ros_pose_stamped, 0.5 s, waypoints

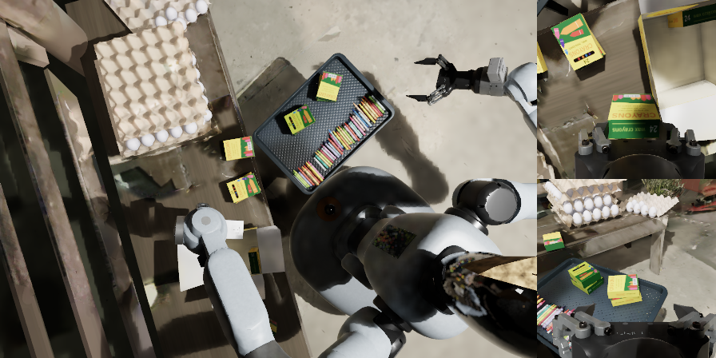R 297 -431 175, 74 34 -57, 41 -91 -2, 102. L 506 288 208, 15 14 -98, -59 81 3, 66. Camera 404 111 1242, 3 -4 -100, -78 -63 0
right_pose: {position: {x: 0.2973, y: -0.4312, z: 0.1752}, orientation: {x: -0.868, y: -0.182, z: -0.450, w: 0.104}}
right_gripper: {position: 0.1018}
left_pose: {position: {x: 0.5064, y: 0.2879, z: 0.2081}, orientation: {x: -0.306, y: 0.946, z: 0.045, w: 0.091}}
left_gripper: {position: 0.0661}

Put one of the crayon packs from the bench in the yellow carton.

left_pose: {position: {x: 0.3931, y: 0.3100, z: 0.2261}, orientation: {x: -0.379, y: 0.921, z: 0.039, w: 0.086}}
left_gripper: {position: 0.0495}
